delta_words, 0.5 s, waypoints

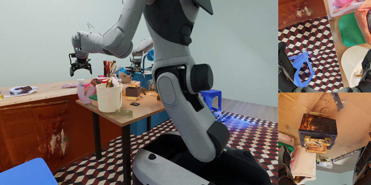R -17 185 1315, -2 98 -19, 99 0 -12, 121. L -397 111 999, -28 84 47, 86 0 52, 121. Camera 352, 0 23 97, 100 0 0

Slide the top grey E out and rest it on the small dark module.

R left 12 down 16 away 7 tipaway 4 cw 10 tipright 1
